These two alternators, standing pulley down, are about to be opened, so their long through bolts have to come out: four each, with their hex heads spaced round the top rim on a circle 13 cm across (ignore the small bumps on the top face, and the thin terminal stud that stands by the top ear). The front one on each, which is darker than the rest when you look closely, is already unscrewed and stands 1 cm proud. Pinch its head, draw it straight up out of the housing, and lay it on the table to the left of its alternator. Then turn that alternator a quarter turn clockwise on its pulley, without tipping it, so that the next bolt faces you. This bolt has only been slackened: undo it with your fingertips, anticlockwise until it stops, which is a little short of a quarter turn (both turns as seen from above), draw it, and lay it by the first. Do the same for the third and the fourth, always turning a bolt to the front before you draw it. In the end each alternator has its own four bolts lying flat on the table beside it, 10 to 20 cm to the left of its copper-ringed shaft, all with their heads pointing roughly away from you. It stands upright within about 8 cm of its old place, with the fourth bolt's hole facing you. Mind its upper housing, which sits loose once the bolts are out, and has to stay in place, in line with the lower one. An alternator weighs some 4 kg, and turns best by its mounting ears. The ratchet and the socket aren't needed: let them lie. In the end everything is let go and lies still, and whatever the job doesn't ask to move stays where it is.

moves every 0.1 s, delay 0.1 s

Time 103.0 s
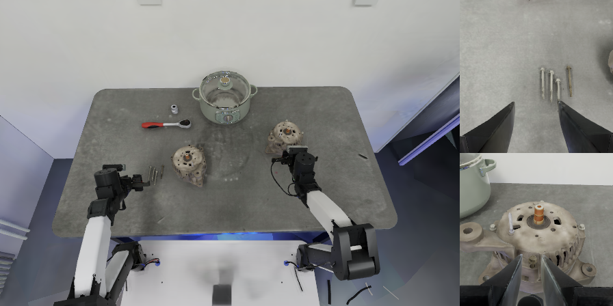C560 R568708381497538593600501502016 L419711348497570571600500504038

L498493494503499501500
L498492494503499501500
L498493495
L498496498
L498497499
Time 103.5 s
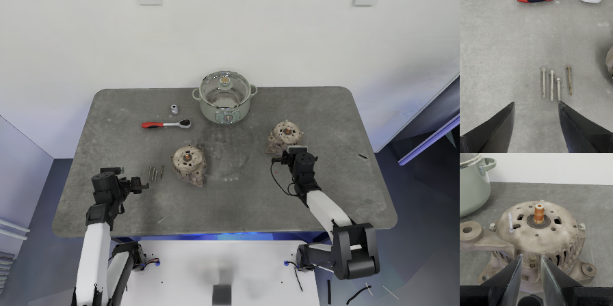C560 R568708381497538592600501502016 L419709346497569573600500504038

L498496500
L499496500
L499496500
L499496500
L498496500
L498496500
L498496500
L498496500
L498496500
L498496500
L499497500
L499498500
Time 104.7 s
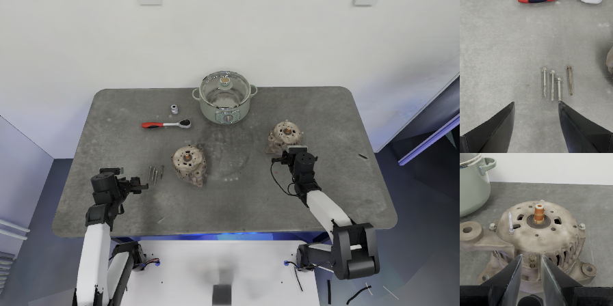C560 R568708381497538592600501502016 L419709345497568573600500505039

hold
hold
R501502503
R501505506
R501507508
R500505509501499500500
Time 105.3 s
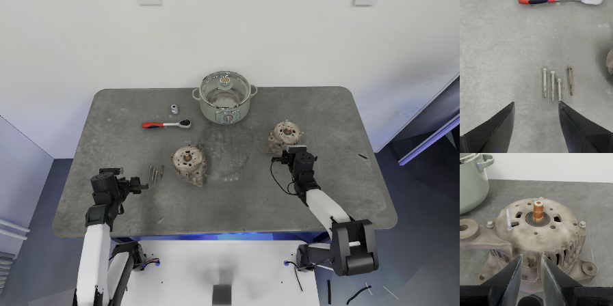C560 R568711383498539592600500502016 L419709345496568573600500505039

R500504508
R500503507
R500504506
R500503506501499500500
R500503505
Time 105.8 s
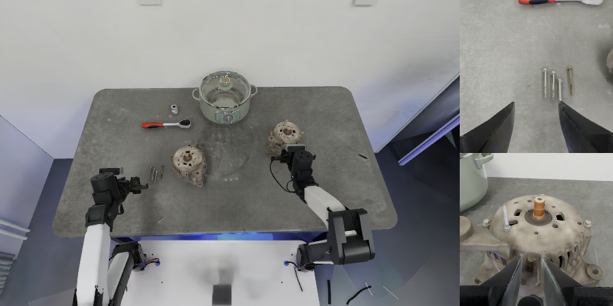C560 R568714386497539592600500503016 L418708345496568573600501505039

R500503504
R500502503
hold
hold
hold
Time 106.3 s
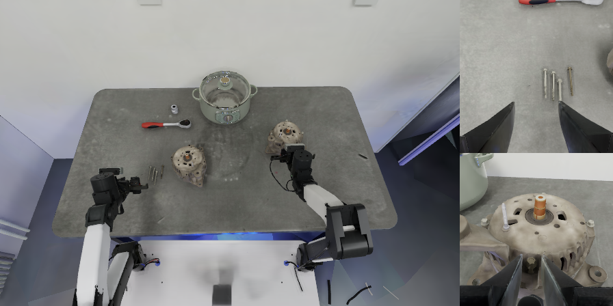C560 R568715387497539592600500504016 L418708345496568573600501505039

hold
hold
R500500499
R499499499
R500500499500500500484
